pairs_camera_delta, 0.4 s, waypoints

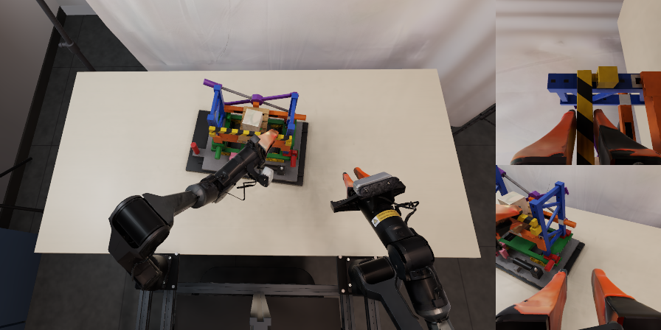R 250 26 714, -20 -62 76, 96 -28 3, 26. L 71 -80 834, 72 -66 23, 3 36 93, 14. Camera 980, -3 -33 -94

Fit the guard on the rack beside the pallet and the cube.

R: rotation rx=+0.0 ry=+0.0 rz=-0.1 | L: position x=-1 y=+3 z=+9 rotation rx=+0.0 ry=+0.2 rz=-0.3 grip=-14
